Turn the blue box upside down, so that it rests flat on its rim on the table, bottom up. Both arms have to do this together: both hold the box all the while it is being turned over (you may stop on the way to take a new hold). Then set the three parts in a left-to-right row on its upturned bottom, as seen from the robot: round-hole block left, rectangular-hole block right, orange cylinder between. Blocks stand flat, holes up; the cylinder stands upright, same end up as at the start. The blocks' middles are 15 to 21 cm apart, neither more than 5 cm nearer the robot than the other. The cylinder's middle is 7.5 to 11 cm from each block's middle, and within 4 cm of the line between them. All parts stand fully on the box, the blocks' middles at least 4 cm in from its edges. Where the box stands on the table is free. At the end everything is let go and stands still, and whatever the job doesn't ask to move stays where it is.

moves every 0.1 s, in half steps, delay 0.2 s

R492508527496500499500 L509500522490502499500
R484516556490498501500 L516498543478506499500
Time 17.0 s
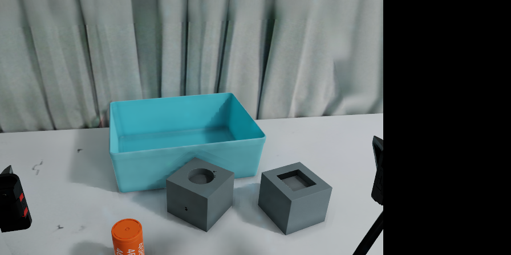C528 R567553342493504600400504493097 L436558331484511598401505484096

R483506560496498501500 L515478547482504499500
R483490562502500502500 L513456548492504501500
R480492568499498504500 L513468546488504500500
R479498574495500503500 L513472546484504500500
R484496554 L509474536488504498500
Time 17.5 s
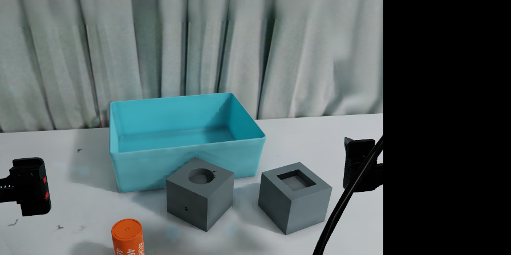C528 R563559354491516598401505490097 L439562339489530595401503487096

R484500552498498502487 L509478534486504498486
R483508562492498501487 L515482537482506497486
R477512571488498502492 L516480541480506497492
R482510552492498503500 L513484532486506498500
R483514550488498502483 L513484532486506498485
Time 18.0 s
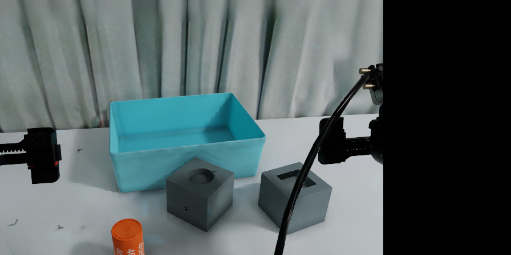C528 R559562369490523597401504489084 L442560348492545589401502490083

R479522560484496502483 L517484537482506499485
R476524569484496502490 L518482541480506499492
R483524548486496502500 L514486530484506498500
R483522548486498500483 L512486530484506498487
R479524560484496500484 L515484537480506497487
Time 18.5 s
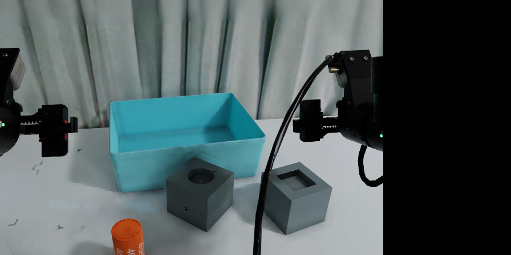C528 R554565383488533594401502487067 L445560355496559580400502493069

R478528568482496501491 L516484541478506497493
R483526548484498502500 L514488530484506498500
R483526548484498502489 L514490528482506497491
R479528558482498501490 L517488535480508499491
R476532565482496501494 L519486539478508499495
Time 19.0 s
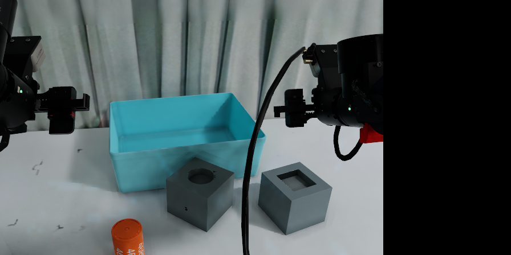C528 R550568396486542590401500484051 L447560361499571571400503496056

R483530546484496500500 L514490528484506498500
R483532546484496500500 L514490528482506497500
R479532558484498500500 L517490537480508499500
R478536566482498499500 L518490541478508499500
R483532546484498500500 L516492529482508499500
